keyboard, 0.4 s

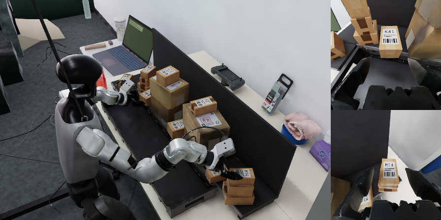R 227 800 668, 90 44 0, 1 0 -100, 69. L -141 911 1185, 67 49 56, 65 0 -76, 81. Camera 994, -1 64 77, 100 1 0

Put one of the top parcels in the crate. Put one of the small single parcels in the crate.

R> d2 f5 x1 L> d7 f3 w6 x5
